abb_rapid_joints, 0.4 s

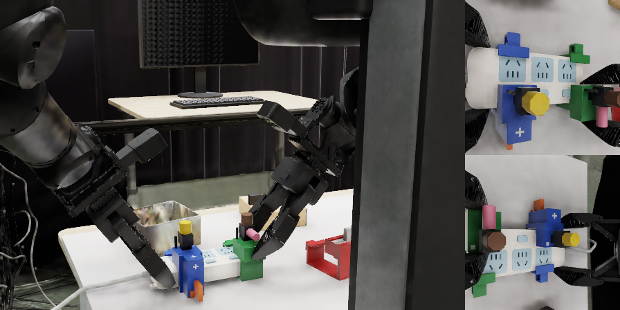R joints 10 -28 41 -107 24 23 47, 198 15 48, 2 64 -77, 100 -3 0, 48. L joints 14 33 -19 -94 -26 1 -59, 233 148 13, -1 -58 -82, -100 2 0, 69. Camera -599 405 400, 89 -40 -21, -41 -91 0
T_ROB_R: MoveAbsJ [9.9,-28.4,41.2,-107.2,23.7,23.0,47.3], vmax, fine, tool0;
T_ROB_R: g_MoveTo 47.9;
T_ROB_L: MoveAbsJ [14.3,32.7,-18.7,-93.5,-26.4,1.0,-59.1], vmax, fine, tool0;
T_ROB_L: g_MoveTo 69.1;

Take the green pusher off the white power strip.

T_ROB_R: MoveAbsJ [13.8,-33.4,36.2,-111.1,20.8,22.8,47.1], vmax, fine, tool0;
T_ROB_R: g_MoveTo 2.9;
T_ROB_L: g_MoveTo 28.3;
